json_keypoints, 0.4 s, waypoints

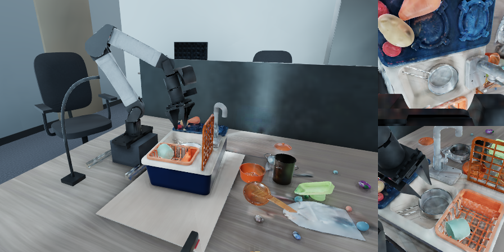R 195 38 61, 34 -4 -94, 94 -3 34, 38. Camera 554 -705 369, -37 86 -35, 92 40 0
{"arm": {"points": [154.0, 43.1, 174.0, 167.4, 39.1, 51.3, 222.2, 37.5, 71.2]}}

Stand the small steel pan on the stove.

{"arm": {"points": [172.6, -3.8, 159.7, 170.6, 11.3, 37.2, 224.9, 25.2, 51.8]}}
